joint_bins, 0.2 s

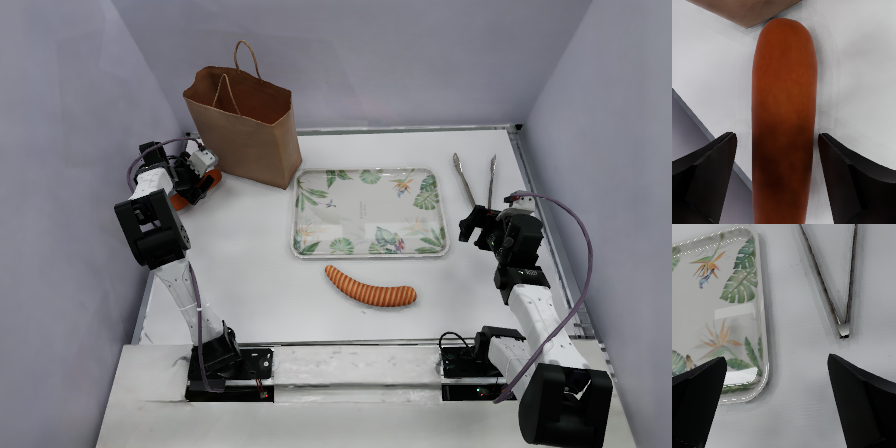R joints -8 51 23 4 -8 11, 306 -316 144, 91 2 -41, -8 -97 -22, 83. L joints 23 128 97 -25 27 65, 518 476 42, 62 -23 -75, -65 -69 -32, 68. Camera -162 32 969, 50 1 -87, -1 -100 -2

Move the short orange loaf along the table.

128 128 128 128 128 128 255 128 128 128 128 129 128 164
